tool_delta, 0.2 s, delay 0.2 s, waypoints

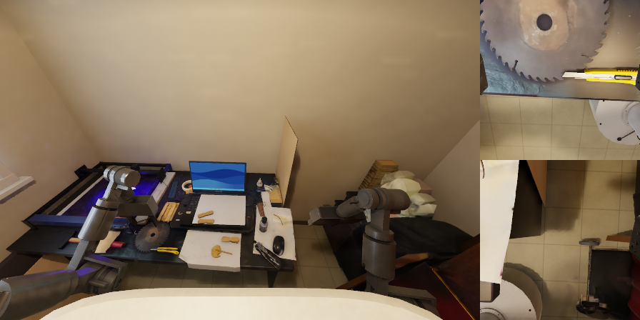R 367 647 410, 0 94 35, 100 0 -1, 94. L -456 681 432, 0 100 0, 100 0 -1, 94. Base. Camera 828, 0 58 81, 100 0 0

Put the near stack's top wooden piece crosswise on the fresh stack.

R500500500500500500500 L501500500500500500500 B520496500
